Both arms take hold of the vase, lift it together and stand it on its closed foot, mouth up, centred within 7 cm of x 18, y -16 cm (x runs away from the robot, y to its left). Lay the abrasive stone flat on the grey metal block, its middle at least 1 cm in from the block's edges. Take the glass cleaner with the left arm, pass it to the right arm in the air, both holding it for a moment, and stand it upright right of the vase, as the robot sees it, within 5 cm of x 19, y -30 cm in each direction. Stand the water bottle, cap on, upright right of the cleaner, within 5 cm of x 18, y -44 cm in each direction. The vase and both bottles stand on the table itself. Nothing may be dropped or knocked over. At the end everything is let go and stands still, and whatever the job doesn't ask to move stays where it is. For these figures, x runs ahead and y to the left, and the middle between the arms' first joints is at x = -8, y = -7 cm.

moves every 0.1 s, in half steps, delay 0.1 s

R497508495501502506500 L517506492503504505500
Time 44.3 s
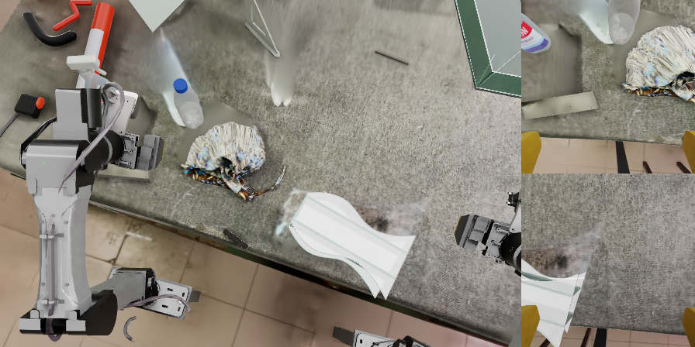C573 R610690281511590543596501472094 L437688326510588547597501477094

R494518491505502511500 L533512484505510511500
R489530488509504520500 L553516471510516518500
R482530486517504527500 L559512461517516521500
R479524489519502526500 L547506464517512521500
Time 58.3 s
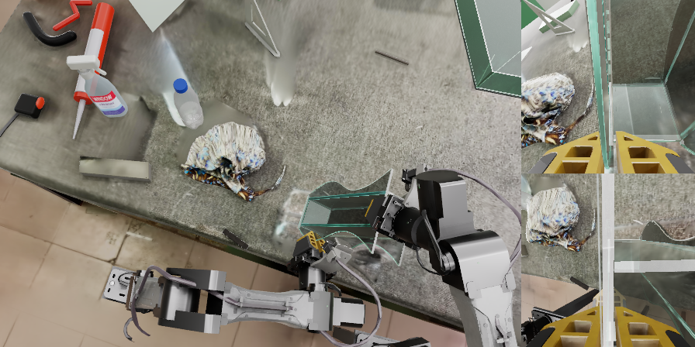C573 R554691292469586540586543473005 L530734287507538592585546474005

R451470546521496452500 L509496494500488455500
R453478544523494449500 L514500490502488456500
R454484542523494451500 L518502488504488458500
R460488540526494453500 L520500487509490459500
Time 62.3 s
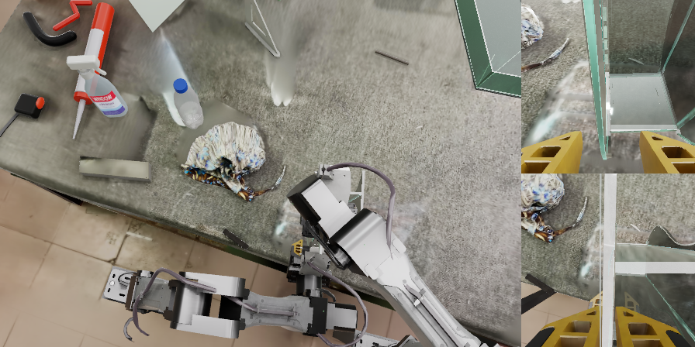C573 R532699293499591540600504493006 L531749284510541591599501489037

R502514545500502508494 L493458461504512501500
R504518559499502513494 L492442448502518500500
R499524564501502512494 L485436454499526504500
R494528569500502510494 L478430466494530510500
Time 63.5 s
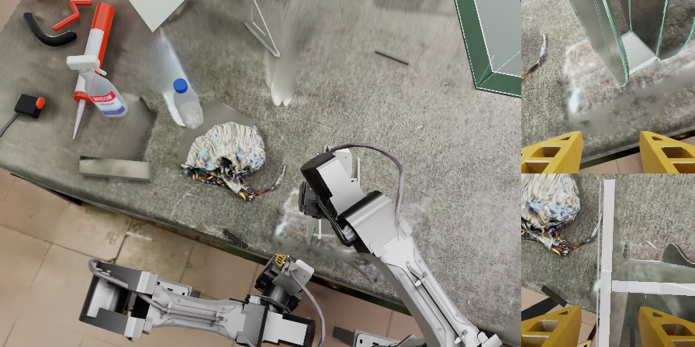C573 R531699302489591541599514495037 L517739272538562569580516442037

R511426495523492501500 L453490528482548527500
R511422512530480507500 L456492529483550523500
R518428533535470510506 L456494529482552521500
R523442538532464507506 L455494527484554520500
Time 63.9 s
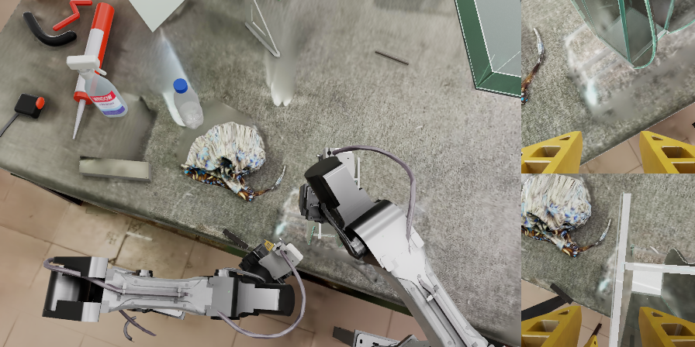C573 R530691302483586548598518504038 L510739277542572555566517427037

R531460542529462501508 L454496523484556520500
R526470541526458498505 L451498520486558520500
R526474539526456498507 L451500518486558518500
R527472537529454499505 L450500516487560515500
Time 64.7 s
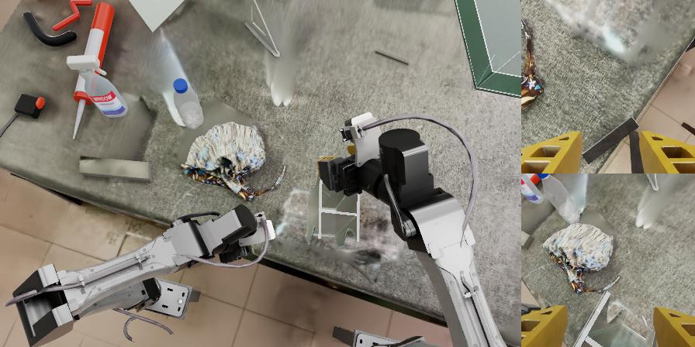C573 R538680318453564561586517549058 L490744288538591516522508403037

R511474528532454505500 L472484505492560494500
R505480530531454503500 L479486505494560491500
R483486533533456500500 L487492505496562491500
R470494538532460496500 L491498504500562492500
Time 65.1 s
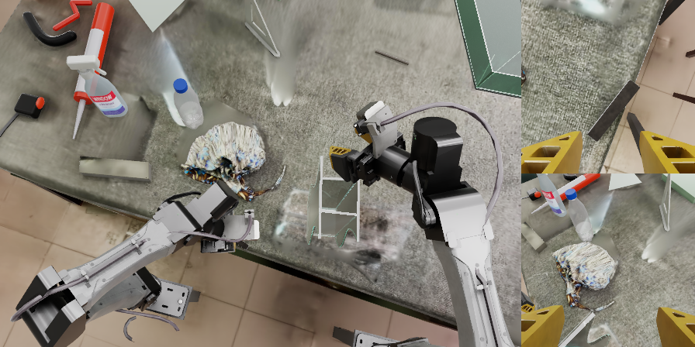C573 R540674323438550560572508568060 L483746288537593498498498400037

R473500527520472497500 L501490504504548489500
R476500520515482494500 L505494503508544490500
R478492520516488496500 L507498504510540491500
R480486521518492496500 L505502505509536494500
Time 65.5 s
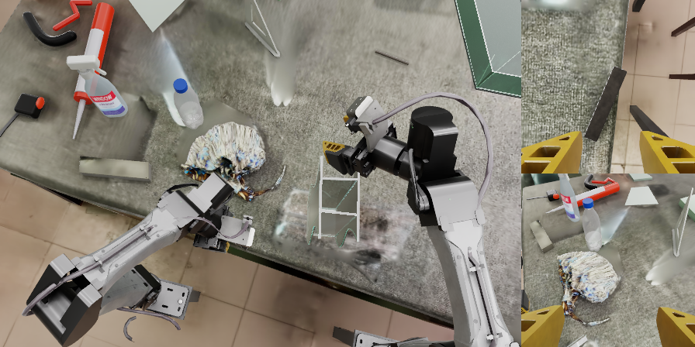C573 R536675326431545557564501577060 L481749287535593489477497403037

R483490516512494497500 L506502507509530494500
R491496513505496497500 L508500508507524494500
R497496513 L508500508507520494500
R499494513 L508500506507520494500
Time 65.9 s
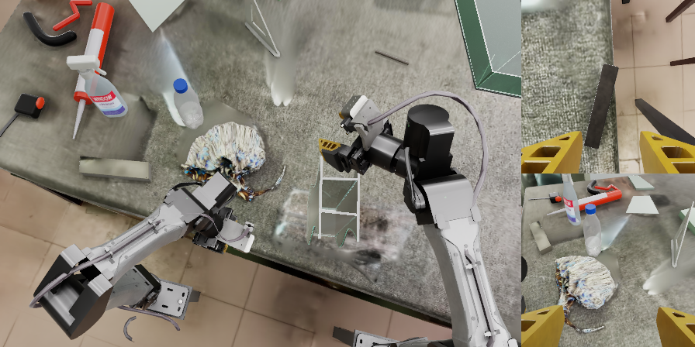C573 R534674327430543556561496579060 L481753287531594485462498408037

R498494511 L508500506507518494500
R498494511 L507502504507518496500
R498494511 L507500504505514497500
R498494511 L505494503505508497500
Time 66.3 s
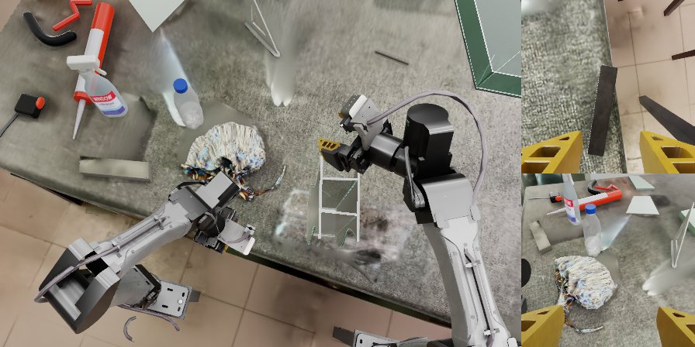C573 R534674327429543556561496579060 L482755287531594484455499411037

R498494511 L503490505505504495500
R498494511 L503490505505502495500
R500496508 L501490506503502495500
R501500504 L501490506
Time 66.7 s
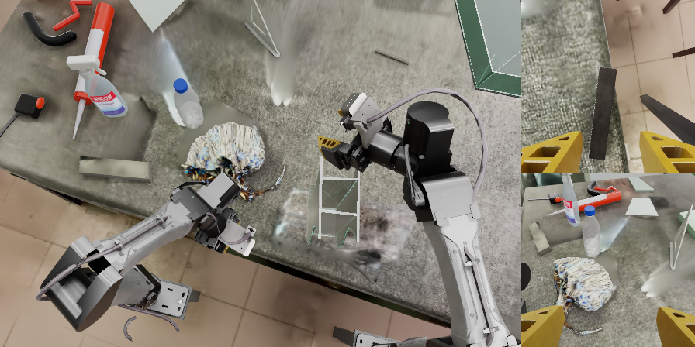C573 R534673328429543556561495579060 L482755287531594484454500411037

L501490504
L501490504
L501490504
L501490504
L501490504
L501490504
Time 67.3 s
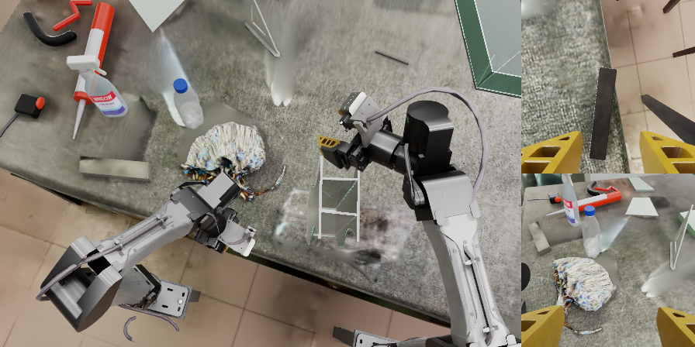C573 R534673328429543556561495579060 L482755287531594484453500412037

L501490504
L505514503498502500500
L509538504495504503500
L509548504491504506500
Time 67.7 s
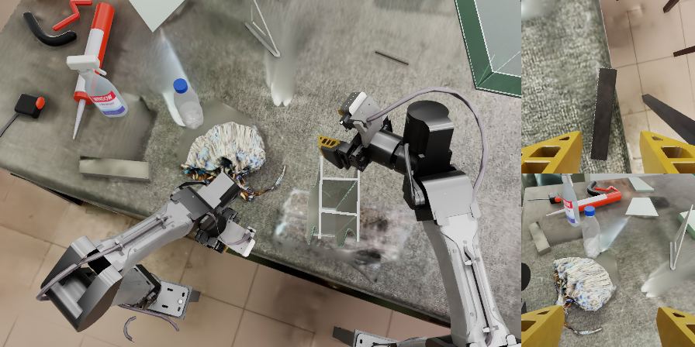C573 R534673328429543556561495579060 L482756288531594484452501412037

L503546497490504509500
L503532497493504506500
L504526499495504503500
L501526496493502506500
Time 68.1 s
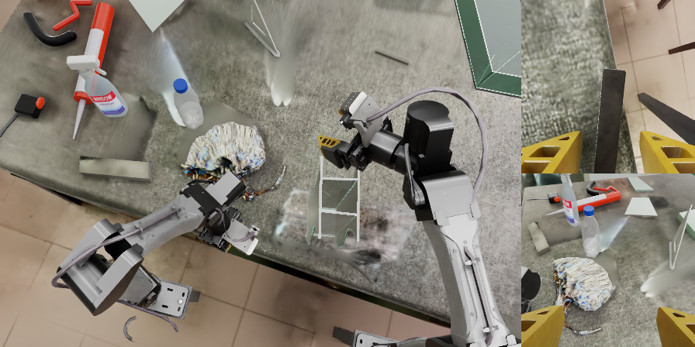C573 R534673328430543557561495579060 L483762288528594480450496413037

L494532493492502508500
L489532490492502510500
L487532489492500510500
L485532487493500512462
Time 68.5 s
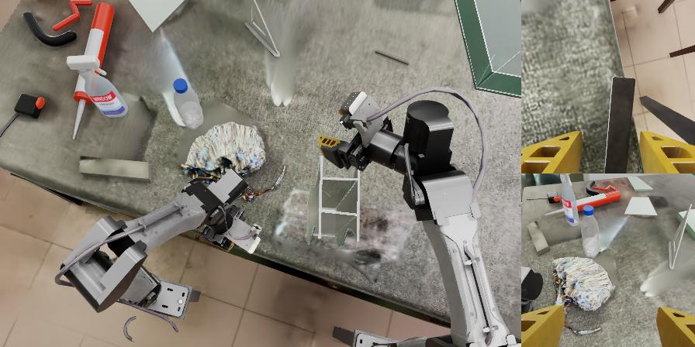C573 R534673329430543557561495579060 L485762289529593479450497414037

L483532488493500512462
L477530483491500514486
L477530481491500514486
L477528483491500514486
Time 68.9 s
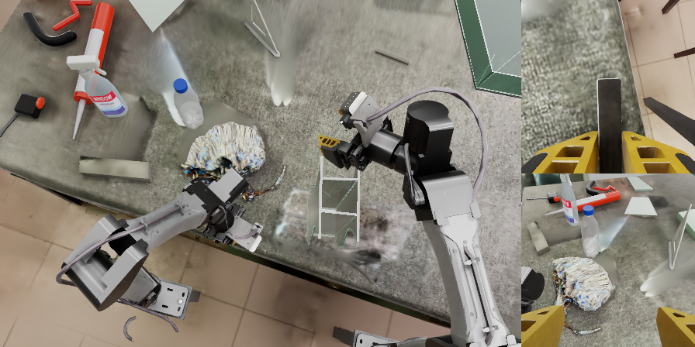C573 R534673329430543557561495579060 L486762290530593481449499414014

L483500488495500512490
L488472493498500509490
L499438504505500503490
L521404526517500492490
L533400533521500485490
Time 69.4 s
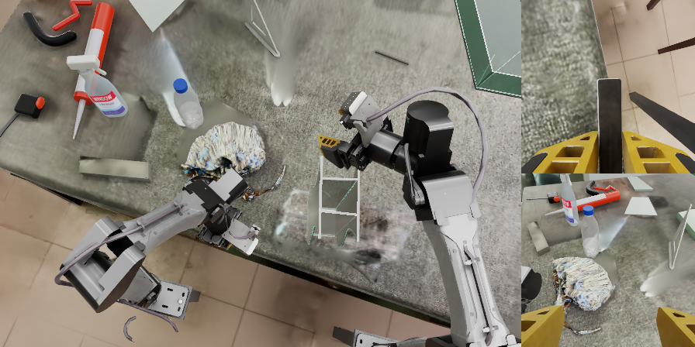C573 R534673329430543557561495579060 L483758288525594476450492414014

L527420527518500488490
L508462508507500496490
L500488500500500502490
L497498497
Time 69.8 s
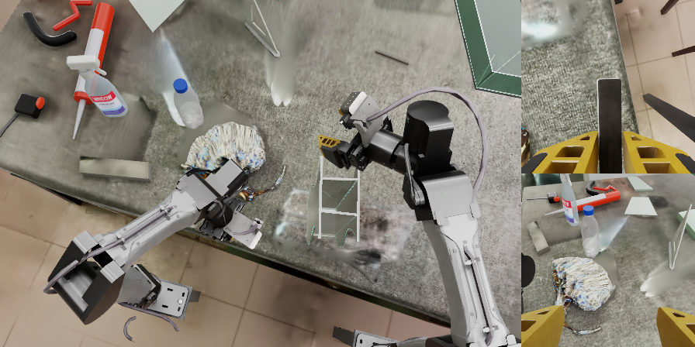C573 R534673329430543557561495579060 L486748290529594482449499414014

L495500495499500504490
L492504492497500505490
L491508490496500507490
L489512490496500507490
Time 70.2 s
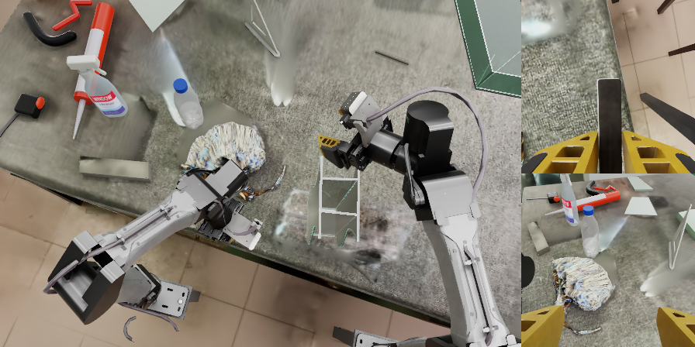C573 R534673329430543557561495579060 L485748290528594481449498414014

L491512490496500507490
L492512492497500507490
L492512492497500507490
L492512492497500507490
L492512492495500505490
L492510492495500505490
L494510491497500505490
L494508493
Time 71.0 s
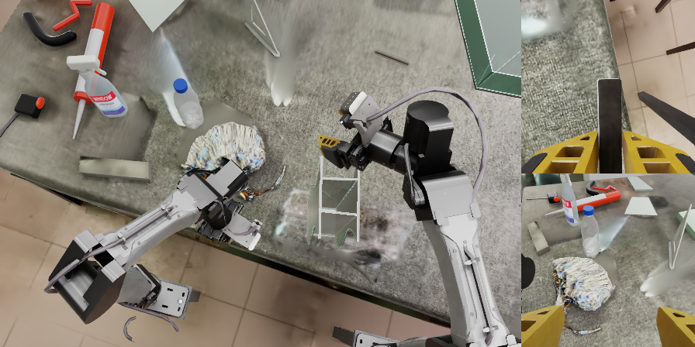C573 R534673328430543557561495579060 L485748289527594480449496414014

L494508493
L494508493
L494508493
L494508493
L495506495
L498502499
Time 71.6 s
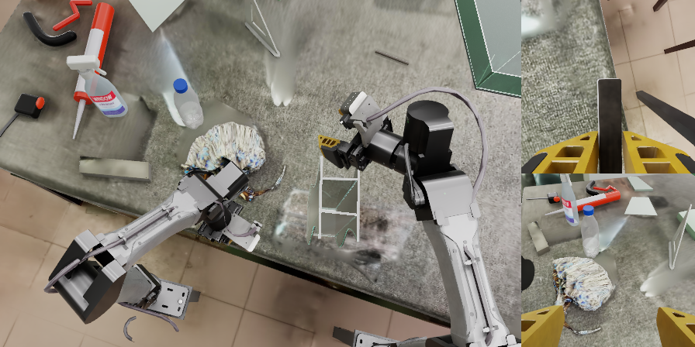C573 R534673328430543557561495579060 L484749289526594479449495414014

hold
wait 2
L493498504499488502490
L486494510499480502490
L475488516499464504490
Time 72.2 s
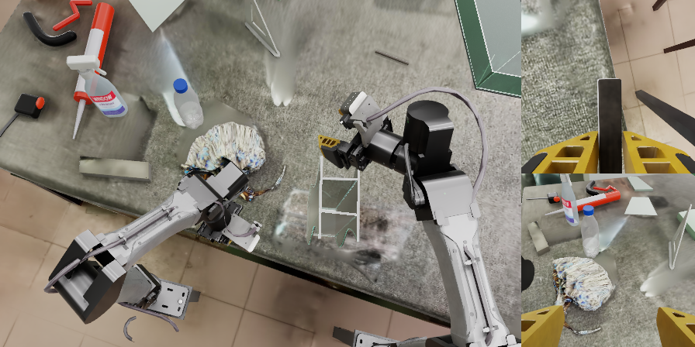C573 R534673328430543557561495579060 L483749288525595479451494413014

L466484522501454504490
L462478530502446501490
L460478530502444501490
L460482530501442504490
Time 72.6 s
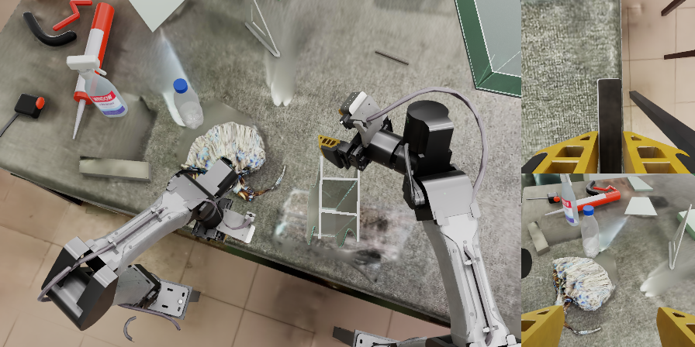C573 R534673328430543557561495579060 L479748291527595484469493405014

L460484530501442504490
L458486531501442504490
L456486531501442504490
L456486531503442503490
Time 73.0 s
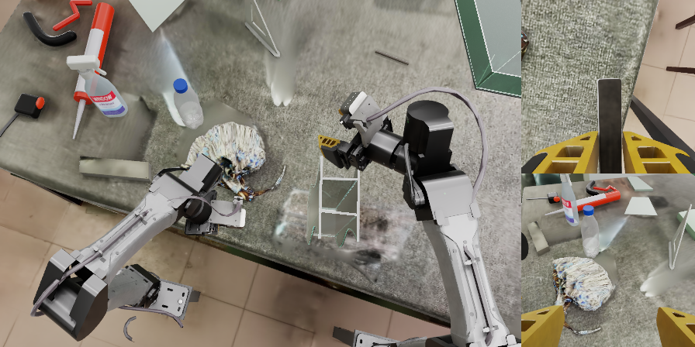C573 R534673328430543557561495579060 L472746296528596493500492400014

L456486533503442503490
L456486531503440503490
L456486531503440503490
L454486531503440503490
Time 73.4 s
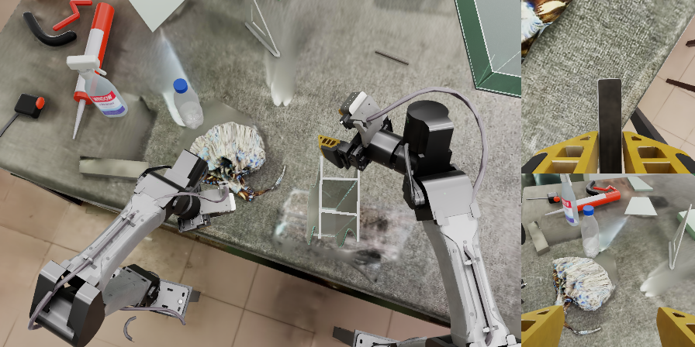C573 R534673328430543557561495579060 L466745300526597500528493404014

L454484533503440503490
L454486533503442505490
L452484532505442505490
L453482534507442504490
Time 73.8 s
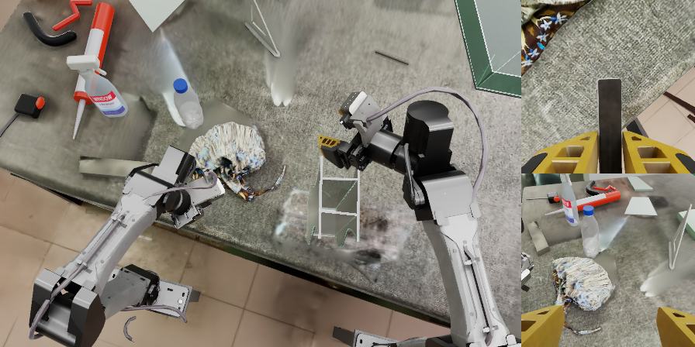C573 R534673328430543557561495579060 L460744304522597507554494416014

L451478534507440504490
L451480534507440503490
L451478536507440503490
L453474538509440504490
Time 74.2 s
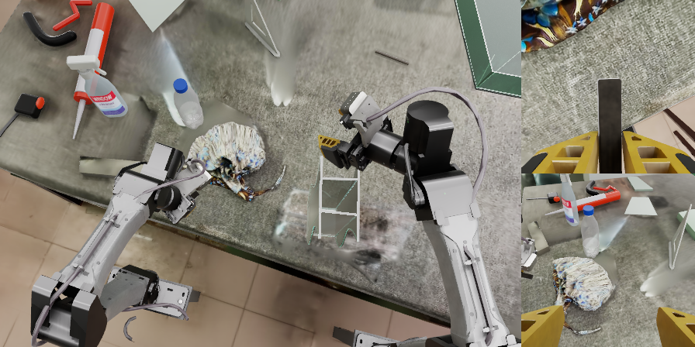C573 R534673328430543557561495579060 L453744307517598512575495434014

L454472540511440504490
L465472535511456504490
L468470536513458503490
L468468538515462501490
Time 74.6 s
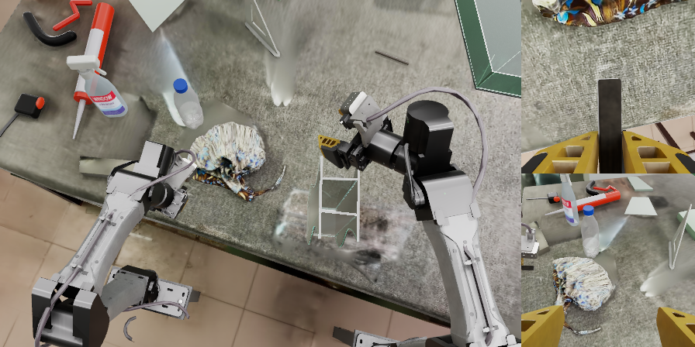C573 R534673328430543557561495579060 L449744308512598514587496452014

L468468538515460501490
L476468537515470501490
L480468536515474503490
L478468536515476503490
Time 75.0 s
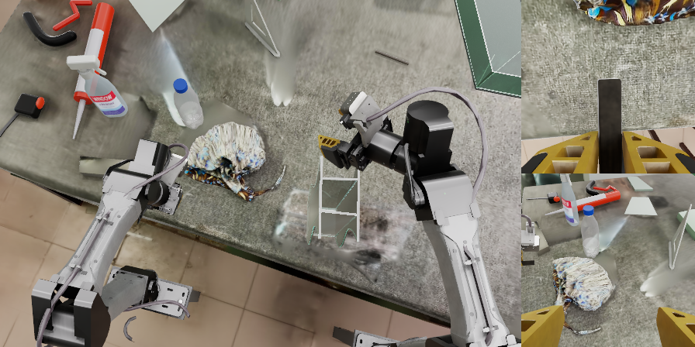C573 R534673328430543557561495579060 L446743310508598516594498466014

L476470537513474503490
L474470537513472503490
L475472535513472503490
L479476532511478502490
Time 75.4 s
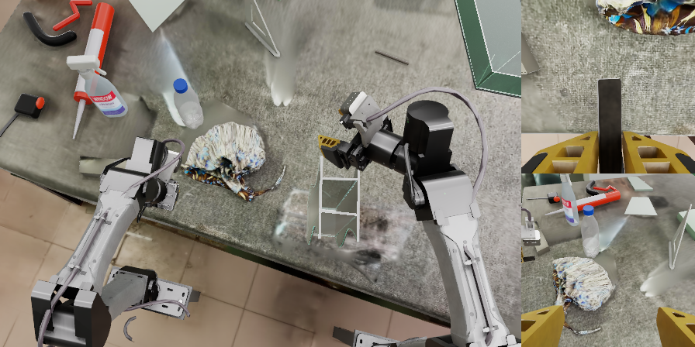C573 R534673328430543557561495579060 L444742312506598518597499475014

L484476528511484502490
L488476528511490502490
L490476527511492502490
L490476525511494502490
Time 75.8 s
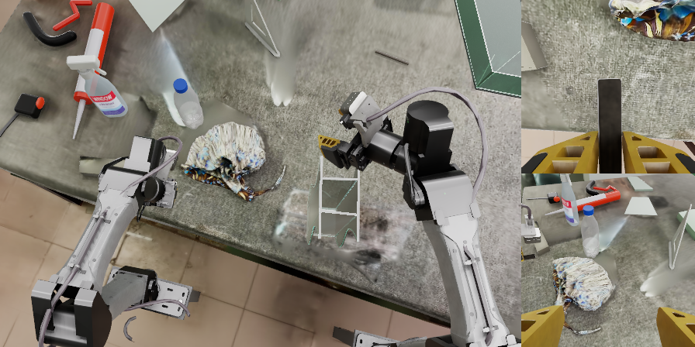C573 R534673328430543557561495579060 L443742312504598518598499480014

L490478525511494502490
L490478525511494502490
L491478525511494502490
L491478525511494502490
L491478525511494502490
L491478525511494502490
L491478525511496502490
L492480520511496502490
L492484518509496502490
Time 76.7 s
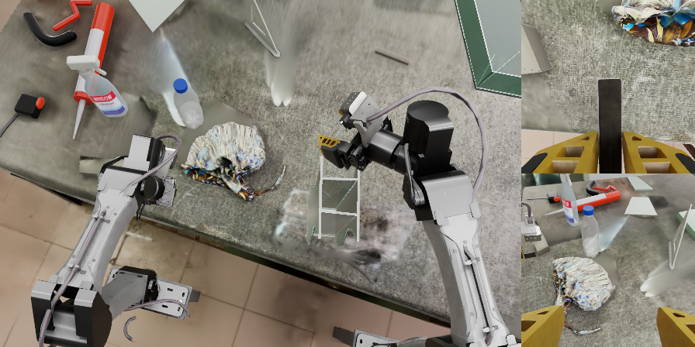C573 R534673328430543557561495579060 L442741313504598519598500481014

L492484518509496502490
L494484518509496502490
L494484518508496500490
L494484518508496500490
L494484518508498500490
L495484515508498500490
L496484517508498500490
L496484517508498500490
L495484515508498500490
L495484515508498500490
L481482523509482502490
L468480530509464502490
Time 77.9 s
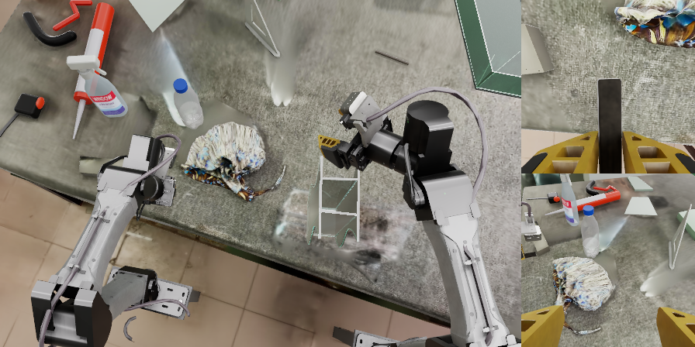C573 R534673328430543557561495579060 L442741313504598520598500482014

L457480537509452504490
L452482538509446504490
L450484539509442504490
L448484539509442504490
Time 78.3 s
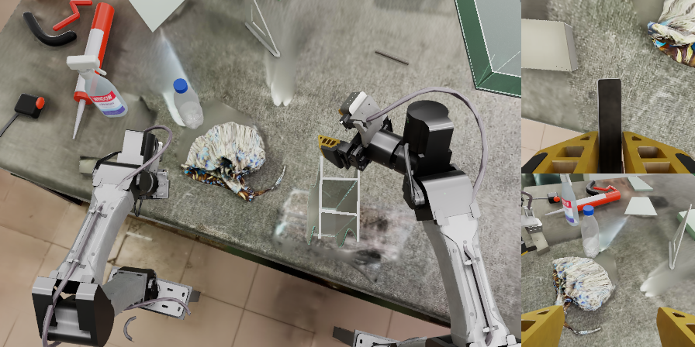C573 R534673328430543557561495579060 L437741317498598520600501503014

L448484539510442506490
L447486537512440505490
L445488538512440505490
L445488536510440506490
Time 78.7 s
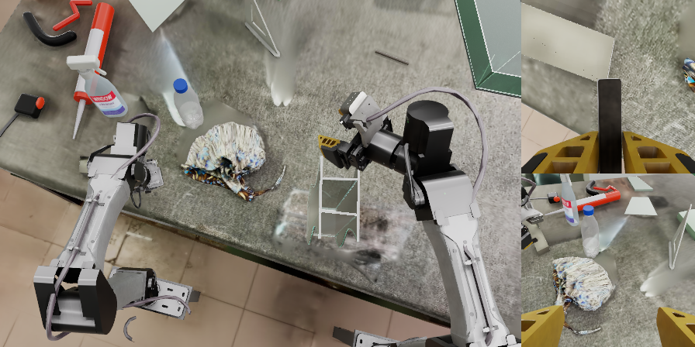C573 R534673328430543557561495579060 L430741321490598520595503530014

L443490536510440506490
L442490534510440506490
L442494532510440506490
L442494534510440508490
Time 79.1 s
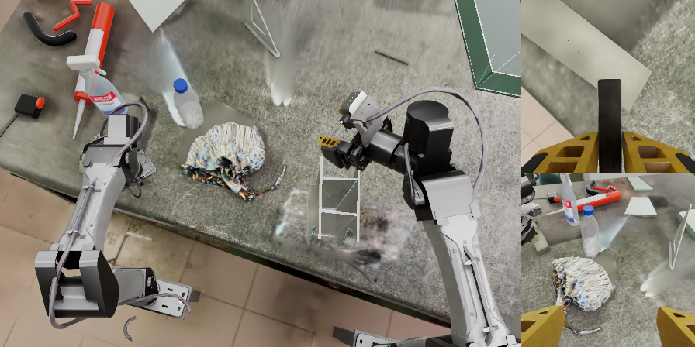C573 R534673328430543557561495579060 L422742325483597516581505559014

L442496532510442508490
L442498532510440508490
L443500530510440508490
L445502529510440508490
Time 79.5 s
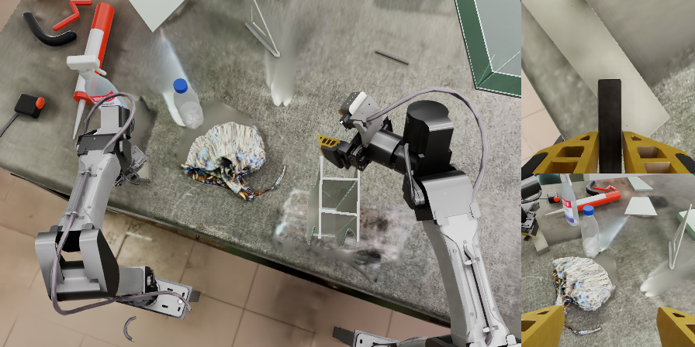C573 R534673328430543557561495579060 L416744328477597511561506579014

L448504525510440508490
L450506524511440510490
L456510521511440510490
L460512520511440510490
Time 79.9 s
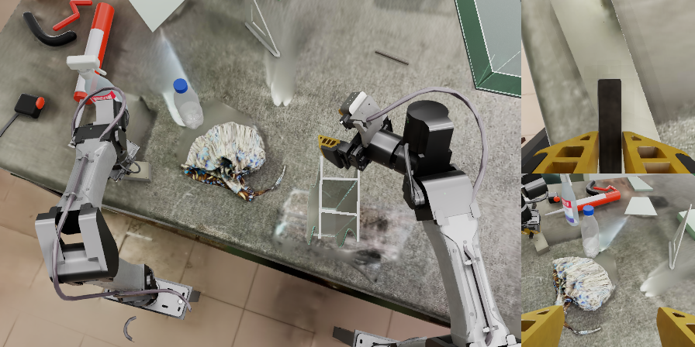C573 R534673328430543557561495579060 L411747331473596505540506592014

L467516516510448508490
L473516515510458508490
L478512511508468508490
L480508509506478507490
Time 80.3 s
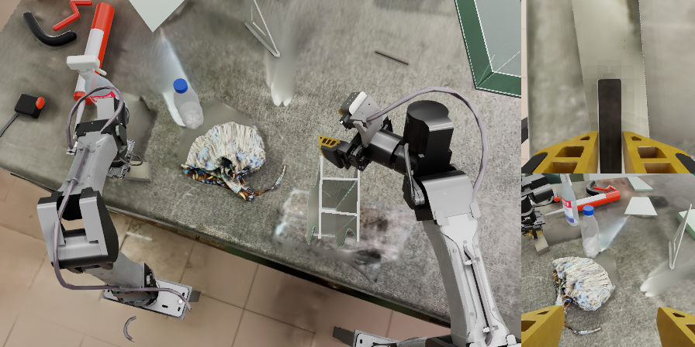C573 R534673328430543557561495579060 L408752332471596501516504599014

L481508509506486507490
L483510508504492507490
L484514502501494506490
L485520495497496507490
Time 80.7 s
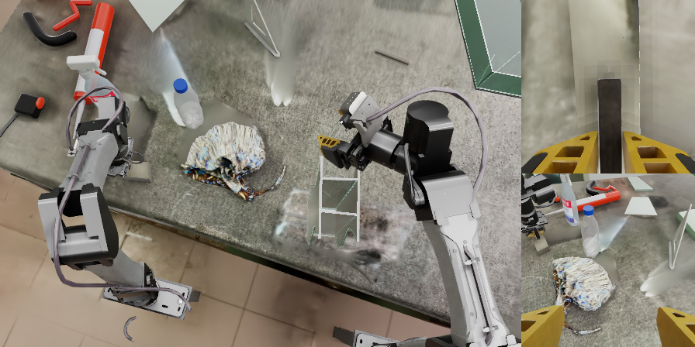C573 R534673328430543557561495579060 L408753334470595503512501599014

L486518491497496505490
L487516487495496505490
L487512489495496505490
L487510489497496505490
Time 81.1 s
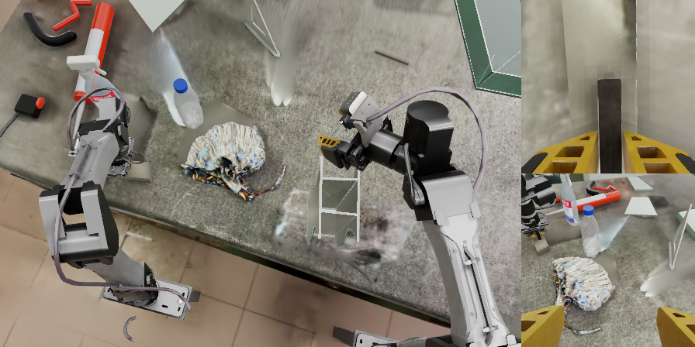C573 R534673328430543557561495579060 L408754335470595503512501599014

L487508489497498505490
L487508489497498505490
L487506489497498505490
L487506489497496505490
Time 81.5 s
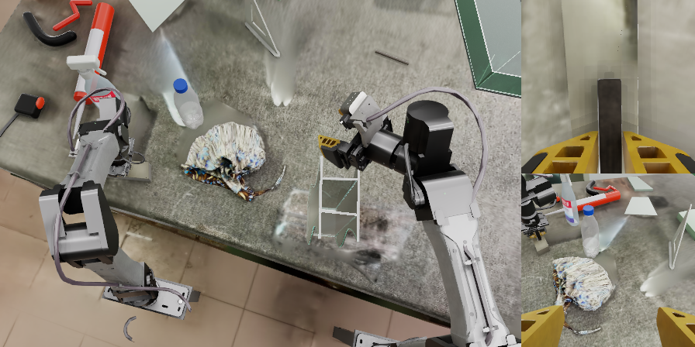C573 R534673328430543557561495579060 L408754335470595503511501599014

L487506489497496505490
L487506491497496505490
L487506491497498505490
L487506491497498505490
L487506491497498505490
L487506489497498505490
L489506486495496505490
L490506484495496505490
L492508483495496505490
L493508481495498505490
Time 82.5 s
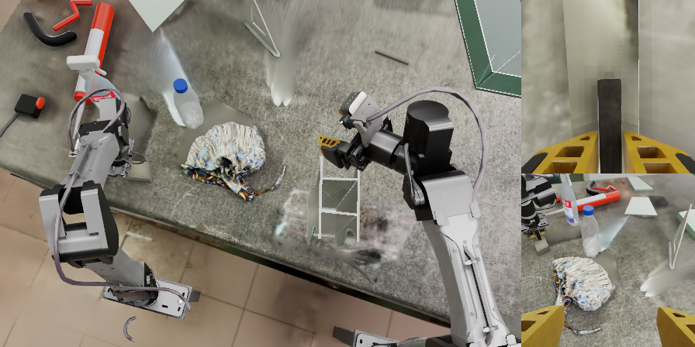C573 R534673328430543557561495579060 L407755334469595502511501599014

L494508483495498505490
L496508482495498505490
L496506482495498503515
L496502482495498503515
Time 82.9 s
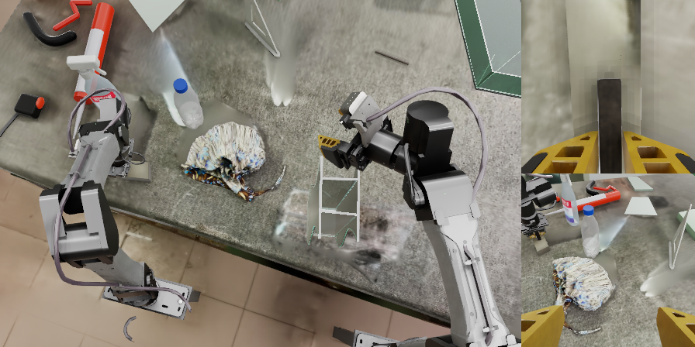C573 R534673328430543557561495579060 L407755334468595502511501599015

L496480484495498503517
L498458490497498503505
L498436499505506503507
L494418516517514504505
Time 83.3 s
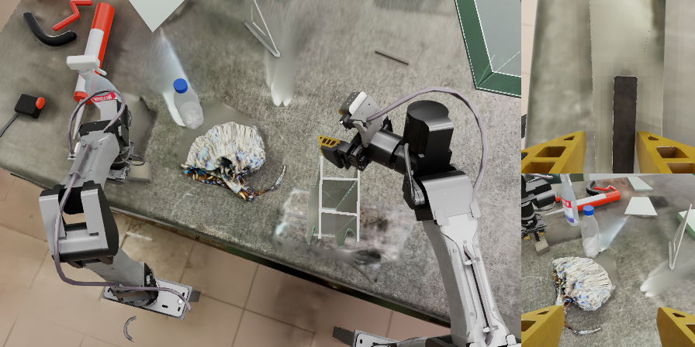C573 R534673328430543557561495579060 L407753330468595496510507599034

L488422526526528506500
L482436529528540506500
L477458526526548506507
L480478513518552506507
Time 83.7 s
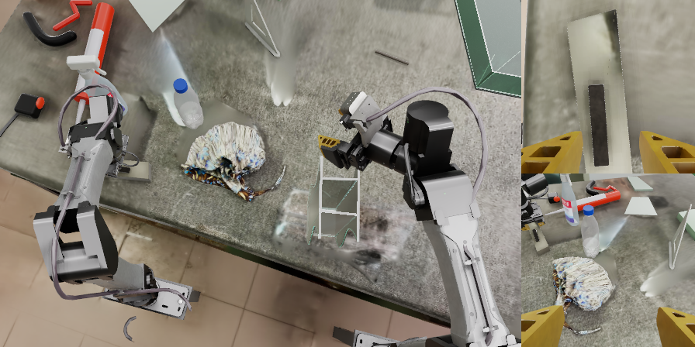C573 R534673328430543557561495579060 L404743336466592517524491597040

L482484512514554507510
L483482514514554507507
L483482516516554508510
L486482518519556510507
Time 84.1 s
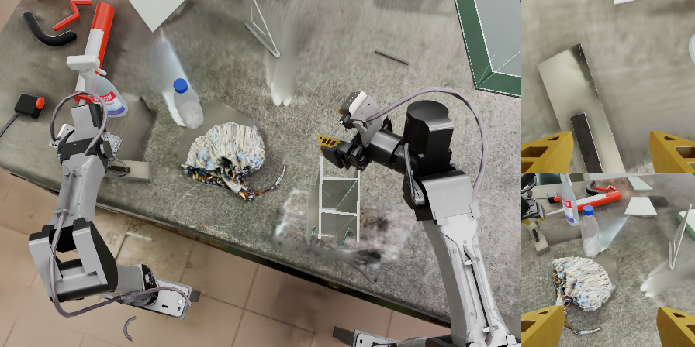C573 R534673328430543557561495579060 L400742339468589533542483589051

L488482517519556510509
L492482516519558510506
L494482518521558511510
L496482517521558511507
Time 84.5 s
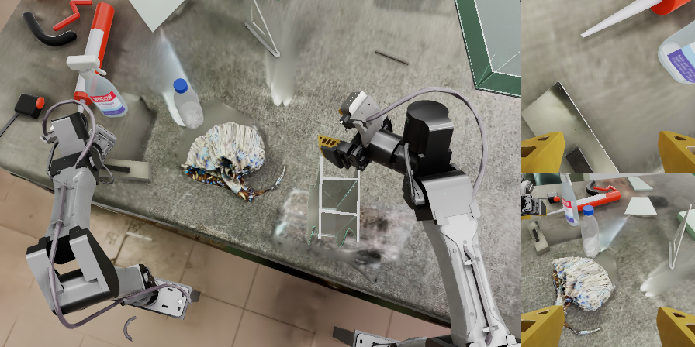C573 R534673328430543557561495579060 L396741343473582550562475574064

L498482517523558511509
L500480518524558513507
L502482518526558512510
L504484518526558512506
